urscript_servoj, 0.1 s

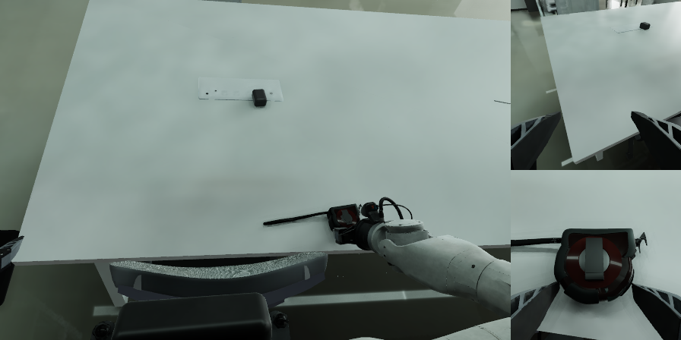R joints -152 11 108 -99 95 9 -8, 405 -412 32, 55 8 -83, 14 -99 0, 80. L joints 102 -73 -141 -115 17 37 -83, 351 400 172, 75 -32 -58, -40 -92 -1, 80. Camera -3 -5 913, 57 -15 -81, -8 -99 12
servoj([-2.6552, 0.1842, 1.8836, -1.7317, 1.6599, 0.1652, -0.1335]) # right
rq_move(0) # right
servoj([1.7801, -1.2723, -2.4544, -2.0005, 0.2955, 0.6448, -1.4558]) # left
rq_move(0) # left

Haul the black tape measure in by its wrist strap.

servoj([-2.6742, 0.2113, 1.8944, -1.7172, 1.6791, 0.1535, -0.1280]) # right
